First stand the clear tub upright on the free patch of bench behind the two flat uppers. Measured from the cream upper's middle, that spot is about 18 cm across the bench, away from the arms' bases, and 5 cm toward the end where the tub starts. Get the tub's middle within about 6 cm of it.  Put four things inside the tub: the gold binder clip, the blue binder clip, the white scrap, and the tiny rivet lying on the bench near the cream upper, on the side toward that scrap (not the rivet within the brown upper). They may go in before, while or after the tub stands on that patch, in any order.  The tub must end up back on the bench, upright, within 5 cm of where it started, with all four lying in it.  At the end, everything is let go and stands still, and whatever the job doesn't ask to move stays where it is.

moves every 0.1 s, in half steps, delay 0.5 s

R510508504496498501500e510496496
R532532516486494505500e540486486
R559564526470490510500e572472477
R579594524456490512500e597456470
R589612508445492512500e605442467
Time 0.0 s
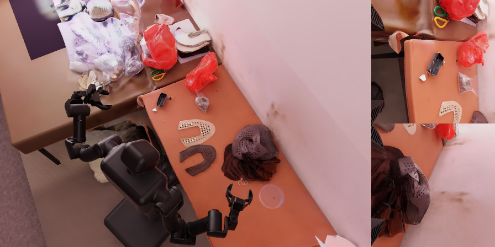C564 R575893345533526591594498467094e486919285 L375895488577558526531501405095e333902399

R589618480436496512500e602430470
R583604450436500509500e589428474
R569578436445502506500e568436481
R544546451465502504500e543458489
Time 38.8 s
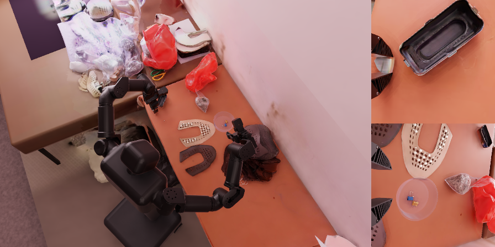C564 R566892426473577559587493549043e544870322 L438940493500600501558501418023e393822455

L500468500
L500468500
L500480500
L500492500
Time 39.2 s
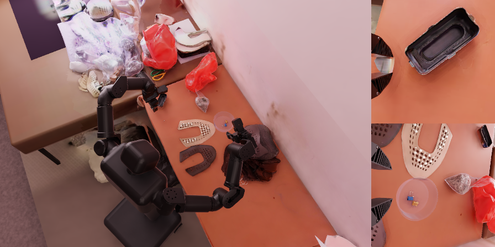C564 R566892426473577559587493549043e544870322 L437934493500600501558501418023e392819454

hold
hold
hold
hold
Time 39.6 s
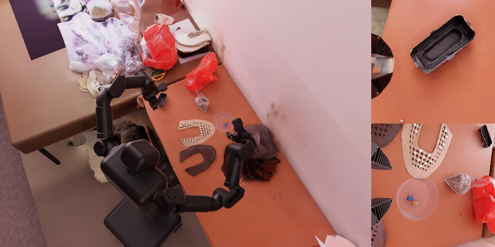C564 R566892426473577559587493549043e544870322 L437928493500600501558501419023e391817453

hold
L534494506504506496490e518498499
L627476516516526485490e557498492
L742452505526548472490e598500483
L822436452525564459490e623506472
L706462450513540473490e577506481
L691466418507540473490e572512477
L716460390506548469490e582518470
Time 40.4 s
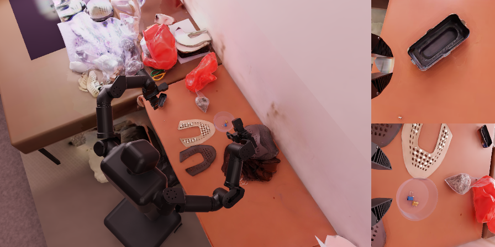C564 R566892426473577559587493549043e544870322 L443927494503600504554502416023e395816452

L690460377502542473490e573516471
L571486450500514489490e527510490
L514498495
L503500503
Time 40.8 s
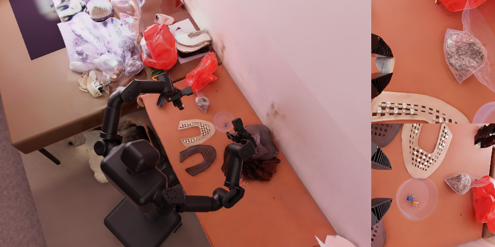C564 R566892426473577559587493549043e544870322 L492917487527595513523507403023e413816448

hold
hold
hold
hold
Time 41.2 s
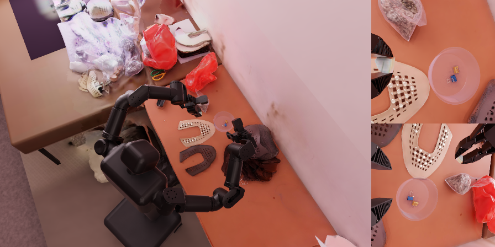C564 R566892426473577559587493549043e544870322 L520911470542591507503507400023e424819444

L516504502503502497490e507510502
L552514502504506490490e523532503
L598530494506510480490e540564503
L627546485509510472490e551594501
L637558478508506468490e554614495
L628566473503504466490e551626487
L606570477500498469490e541626479
L577572484498494475490e530614474
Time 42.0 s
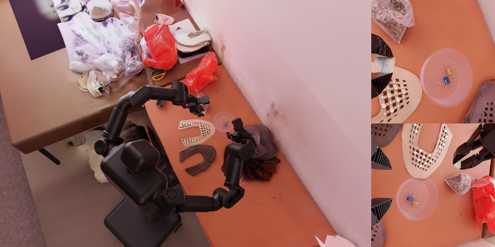C564 R566892426473577559587493549043e544870322 L527913472547588509501510401023e427824444

L550562488497494480490e520588475
L523542495497494489490e509554483
L507518496499496496490e504522493
L504500499
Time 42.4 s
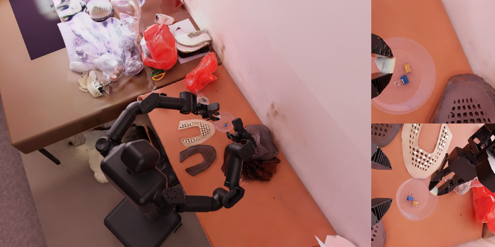C564 R566892426473577559587493549043e544870322 L554923469567573513500517401023e436845443

L504498496
L504498496
hold
hold
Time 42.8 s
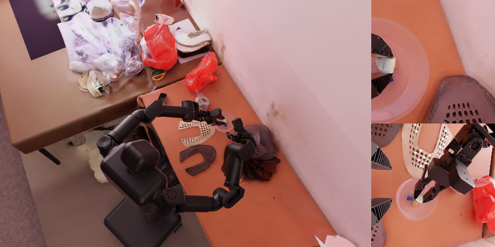C564 R566892426473577559587493549043e544870322 L563933467574565515506516401023e440860439

hold
hold
hold
hold
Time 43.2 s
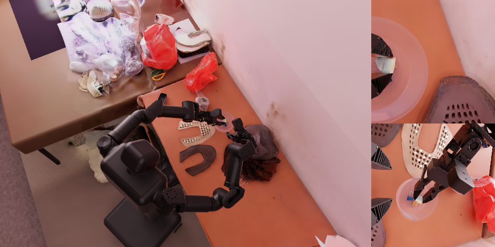C564 R566892426473577559587493549043e544870322 L563933467575565515506516402023e440861438

hold
L500498500499500499514
L500498500499500499514
L497500500499500501512
L497502500499500501506
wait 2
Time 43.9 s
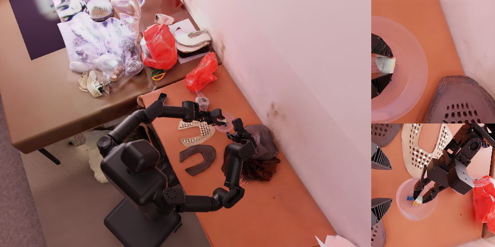C564 R566892426473577559587493549043e544870322 L563933467575565515506516401023e440861438

hold
hold
hold
L500496503503502500500e499498501
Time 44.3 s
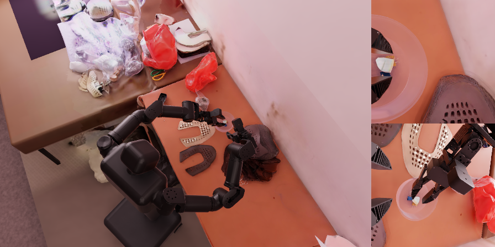C564 R566892426473577559587493549043e544870322 L563933467575565514506515401035e440861438

L501486507507506499500e497494506
L504474513514512497500e493486510
L503462517523518495500e488480514
L501456516528524495500e483474520
L497452511531530498500e481470521
L493448507534534498500e479464521
L484450501538538499500e473460524
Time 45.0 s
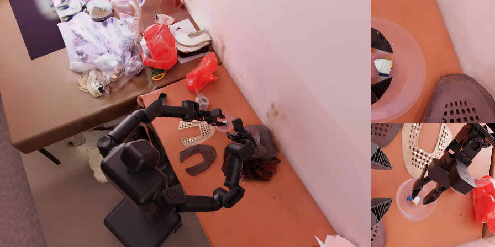C564 R566892426473577559587493549043e544870322 L564931467576564514503519402036e440860439

L473460493541544505500e470458524
L462470484541548508500e467456524
L447482479541552510500e464452524
L427500479541552519500e460450522
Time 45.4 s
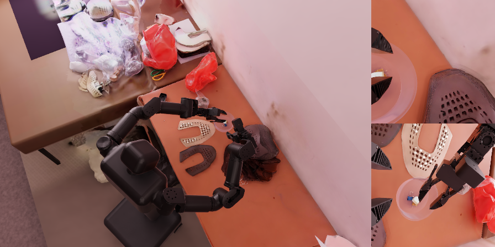C564 R566892426473577559587493549043e544870322 L564921470580558512485539409036e437855443

L408514480539552523500e456450521
L391524480536554526500e453450518
L371536488536552532500e452450516
L354542497536550534500e449452513
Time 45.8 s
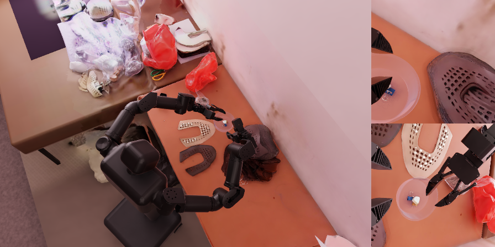C564 R566892426473577559587493549043e544870322 L558914467581559501456561434036e430846447

L344544501532548536500e448456512
L336546509529544539500e449460508
L331542516525540540500e452464505
L334534519524538539500e453466504
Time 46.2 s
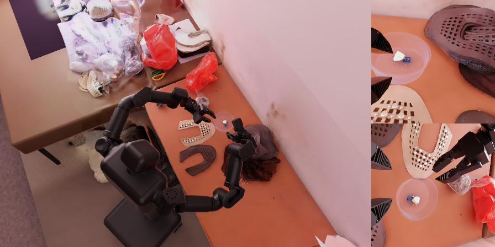C564 R566892426473577559587493549043e544870322 L538918462567574490426564477036e422836451

L343526525521534536500e455470502
L353520523518530533500e459474501
L368514525515526530500e462480501
L385510520512522527500e469484500
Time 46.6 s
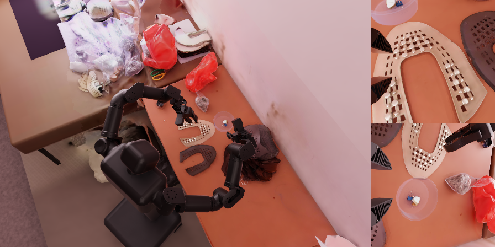C564 R566892426473577559587493549043e544870322 L506928462540591491411541519036e411828454

L411506517510516521500e475486500
L435502510507512516500e480490500
L462500507504508507500e486494500
L484500501e493496498
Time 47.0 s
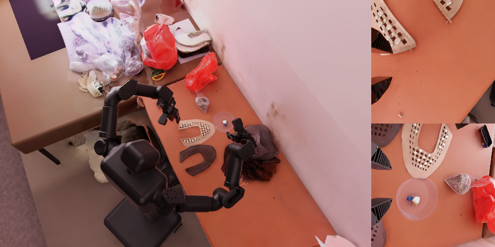C564 R566892426473577559587493549043e544870322 L474933467514599499412513546036e403822454

L493502498
L496502499
L496502499
hold
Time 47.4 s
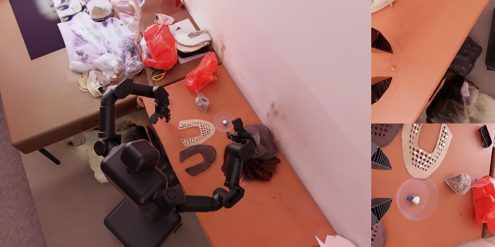C564 R566892426473577559587493549043e544870322 L457934471500600505417498556036e398820454

hold
L499512501e504508501
L501536504499504499500e513522507
L500544506e514528509
L499526501e510516504
L501506499
hold
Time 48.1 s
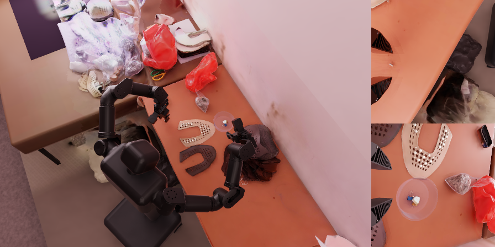C564 R566892426473577559587493549043e544870322 L456934471500600505418497557036e398820454

hold
hold
L501502499500500500464
L501502499500500500464
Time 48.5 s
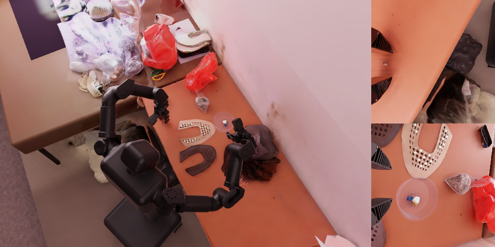C564 R566892426473577559587493549043e544870322 L456940471501600504419498558036e399823455

L496504501500500503474
L493502501500500503492
L494502500
L494502500
L494502500
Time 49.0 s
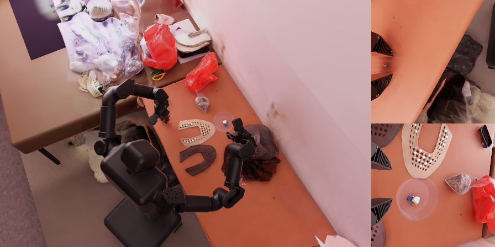C564 R566892426473577559587493549043e544870322 L457940471502600504418499558017e399822455

L497490500
L497478500
L500470500
L500470500
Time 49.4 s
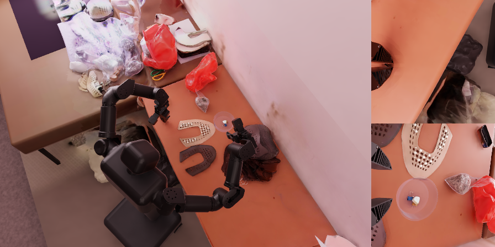C564 R566892426473577559587493549043e544870322 L457939471501600504419498558004e399822455

L500470500
L501468501
L500468503
L500470503
L500482503
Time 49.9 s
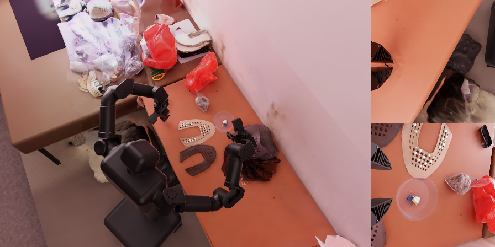C564 R566892426473577559587493549043e544870322 L456935471500600504419498558004e398820454

L500492503
hold
hold
hold
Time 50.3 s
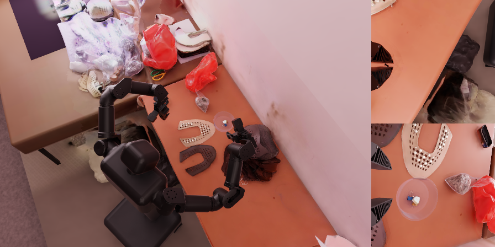C564 R566892426473577559587493549043e544870322 L456929471500600504419498558004e397817453

L507498499499498499496e500502500
L528498495496496493496e507504502
L560498489495490486496e516508502
L589494486492484480496e524512502
L616488479489480474496e531518503
L637484478486476469496e538522502
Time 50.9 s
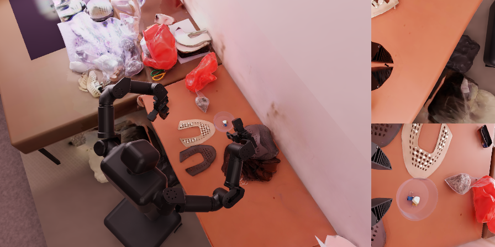C564 R566892426473577559587493549043e544870322 L456928471500600504418498558004e397817453

L654476475482472464496e544526502
L666468478479466462496e548532501
L673462480475462460496e550536499
L674456481471458461496e554542498
